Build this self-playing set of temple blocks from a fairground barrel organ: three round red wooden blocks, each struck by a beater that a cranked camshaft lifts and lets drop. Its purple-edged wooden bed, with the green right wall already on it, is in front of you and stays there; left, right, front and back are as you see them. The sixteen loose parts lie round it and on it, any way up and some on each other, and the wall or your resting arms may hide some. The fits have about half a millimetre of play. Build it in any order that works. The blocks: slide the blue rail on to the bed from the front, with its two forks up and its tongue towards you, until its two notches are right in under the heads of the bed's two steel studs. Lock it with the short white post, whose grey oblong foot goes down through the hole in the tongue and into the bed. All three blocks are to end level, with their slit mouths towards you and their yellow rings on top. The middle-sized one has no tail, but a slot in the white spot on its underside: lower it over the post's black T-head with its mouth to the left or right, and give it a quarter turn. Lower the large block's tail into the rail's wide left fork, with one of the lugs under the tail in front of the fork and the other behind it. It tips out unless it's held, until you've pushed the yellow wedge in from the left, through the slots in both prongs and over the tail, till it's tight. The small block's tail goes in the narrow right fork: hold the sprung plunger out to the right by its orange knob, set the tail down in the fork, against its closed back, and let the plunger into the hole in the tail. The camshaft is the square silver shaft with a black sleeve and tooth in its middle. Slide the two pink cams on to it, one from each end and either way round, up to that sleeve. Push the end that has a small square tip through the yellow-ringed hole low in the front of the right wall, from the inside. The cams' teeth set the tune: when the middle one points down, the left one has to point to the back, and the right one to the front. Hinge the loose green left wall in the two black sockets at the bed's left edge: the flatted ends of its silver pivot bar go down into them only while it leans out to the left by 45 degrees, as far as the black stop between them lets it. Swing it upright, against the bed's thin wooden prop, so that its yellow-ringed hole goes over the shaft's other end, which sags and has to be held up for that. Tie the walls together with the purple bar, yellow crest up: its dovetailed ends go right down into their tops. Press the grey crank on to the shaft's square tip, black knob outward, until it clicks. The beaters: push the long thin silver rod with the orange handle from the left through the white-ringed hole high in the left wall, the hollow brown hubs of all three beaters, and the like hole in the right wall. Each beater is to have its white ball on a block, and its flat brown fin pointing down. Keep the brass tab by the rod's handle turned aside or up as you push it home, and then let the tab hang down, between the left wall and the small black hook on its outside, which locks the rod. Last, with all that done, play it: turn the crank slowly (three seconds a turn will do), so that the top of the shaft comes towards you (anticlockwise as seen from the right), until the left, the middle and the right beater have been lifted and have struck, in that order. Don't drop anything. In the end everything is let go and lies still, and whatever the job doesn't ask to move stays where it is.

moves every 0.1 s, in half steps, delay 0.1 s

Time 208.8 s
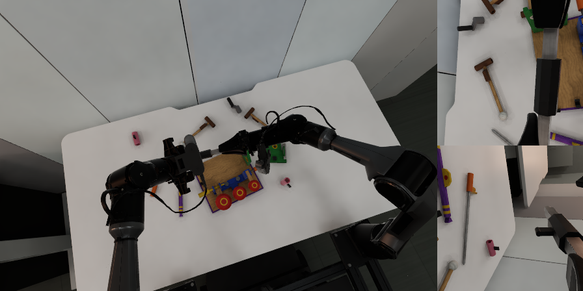C573 R503664295406528483471404500012 L484663287541583537533524409044

R483498488543474510490
R483498488542476512490
R487498489528484510490
R490498492515490505490
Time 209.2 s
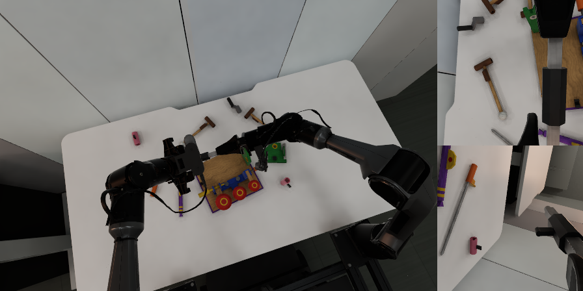C573 R501665293407528478478406474012 L484663287541583537533524409044

R493496496503494503490
R494494498
R494496498
R494496498
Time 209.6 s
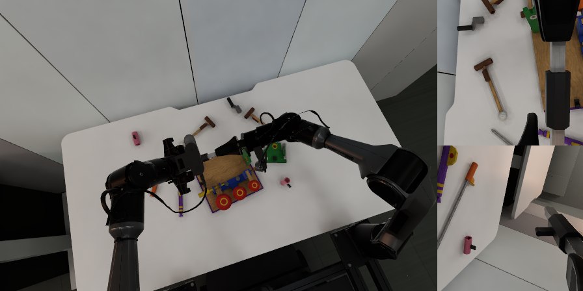C573 R501665293407528476480407469012 L484663287541583537533524409044

R496496499
hold
hold
hold
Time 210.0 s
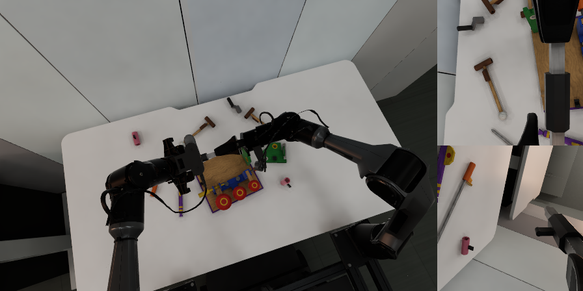C573 R500664293407527475481407470012 L484663287541583537533524409044

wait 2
L501506503
L505510504
L506512506
L506514506
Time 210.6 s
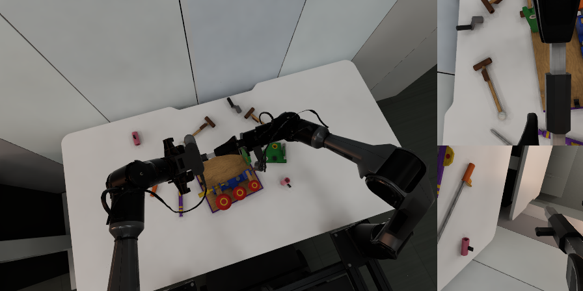C573 R500664293407527475481407470012 L484663287541583537533524409044

L510516508501500498500
L512516508
L513518506
L515518507
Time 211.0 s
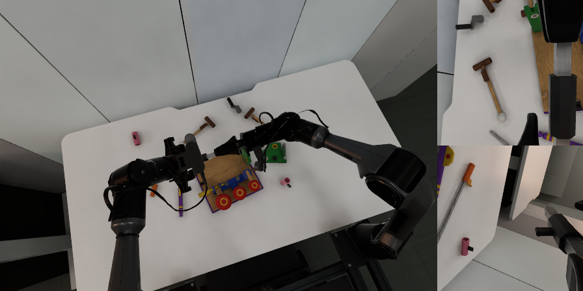C573 R500664293407527475481407470012 L484665288541583537534523409044

L515520507
L515518507
L513518505
L513518505
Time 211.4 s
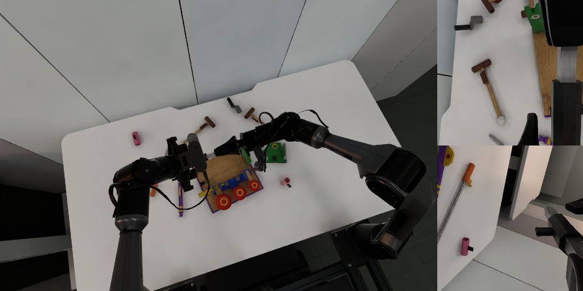C573 R500664293407527475481407470012 L486667289542583537534523409044

L515520505
L513518506
L513516505
L511514504
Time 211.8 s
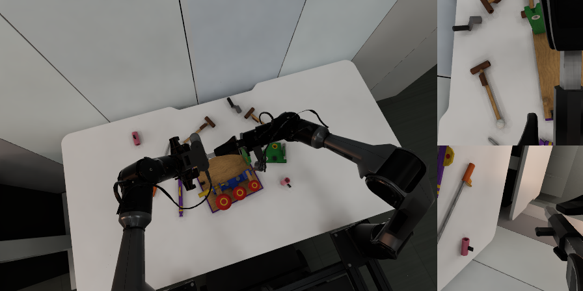C573 R500664293407527475481407470012 L487670290542583537534523409044

L510510501
L508508501
L506506500502502501460
L507504498502502501460
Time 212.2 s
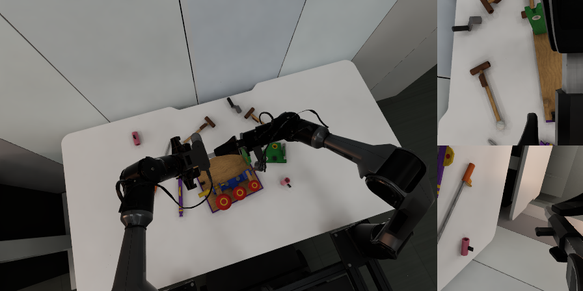C573 R500664293407527475481407470012 L487671291542583537534523409037

L507504498500502500471
L504504499502502501479
L504502501502502501479
L504502501502502501480
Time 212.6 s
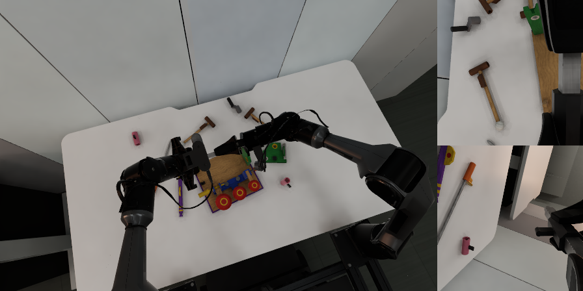C573 R500664293407527475481407470012 L488671291542583536534523409022

hold
hold
hold
hold
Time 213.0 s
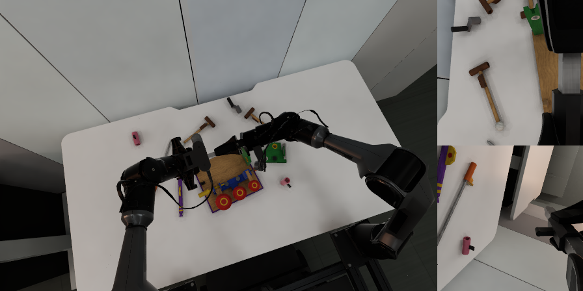C573 R500665293407528475481407469012 L488671291542583537534523409022

R499498497500500500515
R499498497500500500515
R501498498500500500512
R502500505
R503502510 L494498500
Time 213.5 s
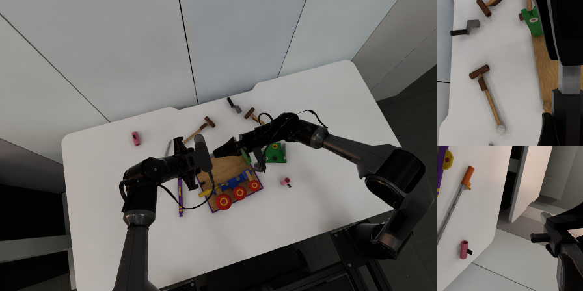C573 R500664292407527474481406470026 L489671291542583537531525408022

R502500507 L496498499
R502502507 L496498499
R502502507 L496498499
R502502505
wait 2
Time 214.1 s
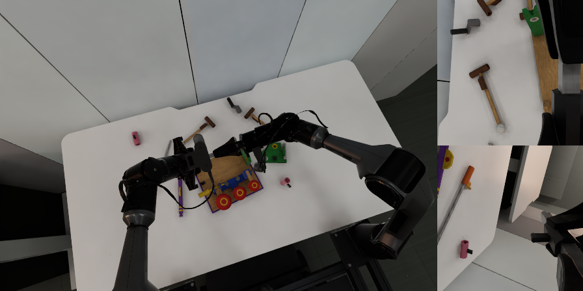C573 R500664292407527474481407470026 L488671291542583537532524408022

hold
hold
hold
R514498503
R527492507
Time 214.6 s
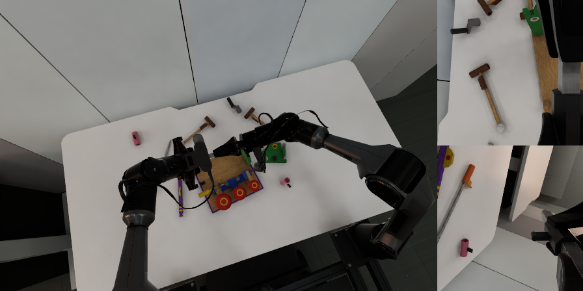C573 R500664292407527475481407469026 L488671291542583537533524409022

R550484515
R566480518502500501500
R562478521509506499500
R552478526513512498500
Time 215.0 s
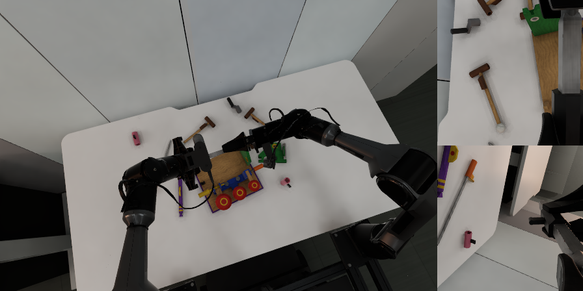C573 R507661295406527478480407469026 L488671291542583537533524409022

R523482527518522496519
R500486530521532494519
R488492534522540491509
R483492530522542491500
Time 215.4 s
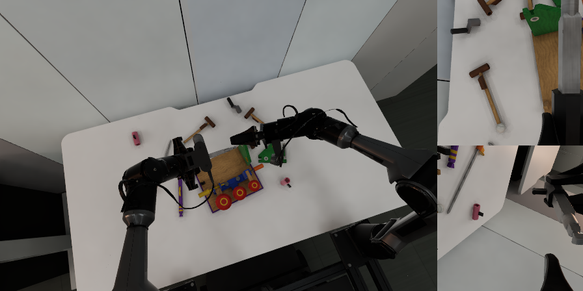C573 R512658301405531494473411463044 L488671291542583537533524409022

R490496524519542487500
R497498522518542485500
R507504517515542480500
R516508514514542477500
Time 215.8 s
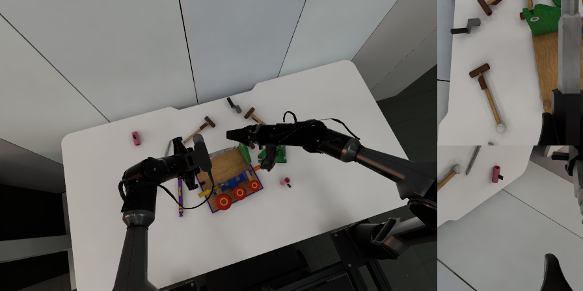C573 R510657305409537520458418461044 L488671291542583537533524409022

R528512505511542474500
R538516500507540473500
R549520491504538470500
R556524485503538467500
